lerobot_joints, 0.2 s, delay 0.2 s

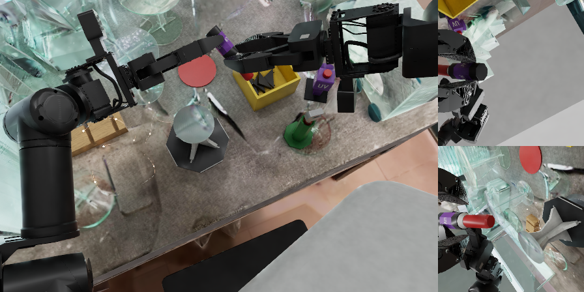R joints -47 -70 48 -117 79 -33 -1, 489 -105 278, 48 77 -43, -62 64 46, 47. L joints -47 16 -25 -67 71 63 -44, 519 -83 296, 4 -100 8, -53 4 85, 27. Camera 171 56 836, 28 -12 -95, -38 -92 0
{"right_j1.pos": -47.1, "right_j2.pos": -69.6, "right_j3.pos": 47.9, "right_j4.pos": -117.0, "right_j5.pos": 78.5, "right_j6.pos": -33.3, "right_j7.pos": -0.6, "right_grip.pos": 51, "left_j1.pos": -46.9, "left_j2.pos": 15.9, "left_j3.pos": -24.9, "left_j4.pos": -67.4, "left_j5.pos": 70.9, "left_j6.pos": 63.2, "left_j7.pos": -44.2, "left_grip.pos": 29}

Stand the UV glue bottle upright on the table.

{"right_j1.pos": -48.3, "right_j2.pos": -68.3, "right_j3.pos": 47.9, "right_j4.pos": -115.7, "right_j5.pos": 78.4, "right_j6.pos": -34.4, "right_j7.pos": -0.3, "right_grip.pos": 5, "left_j1.pos": -46.9, "left_j2.pos": 15.9, "left_j3.pos": -24.9, "left_j4.pos": -67.4, "left_j5.pos": 70.9, "left_j6.pos": 63.2, "left_j7.pos": -44.2, "left_grip.pos": 0}
